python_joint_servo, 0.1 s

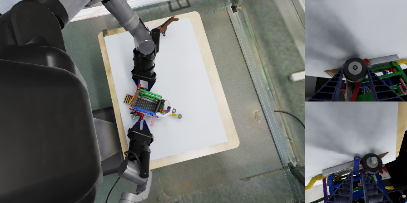R joints -10 -37 64 -93 -47 15 76, 175 24 44, 18 68 -71, -81 51 28, 20. L joints -44 58 -89 -79 122 32 36, 224 182 37, -12 -49 -87, 84 -52 18, 52. Camera 211 -50 995, 4 16 -99, 97 -24 0
right.servo_j([-0.175, -0.640, 1.115, -1.628, -0.816, 0.260, 1.328])
right.gripper.move(0.020)
left.servo_j([-0.776, 1.010, -1.552, -1.383, 2.128, 0.565, 0.627])
left.gripper.move(0.052)

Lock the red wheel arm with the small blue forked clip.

right.servo_j([-0.165, -0.658, 1.107, -1.655, -0.813, 0.268, 1.332])
right.gripper.move(0.027)
left.gripper.move(0.011)
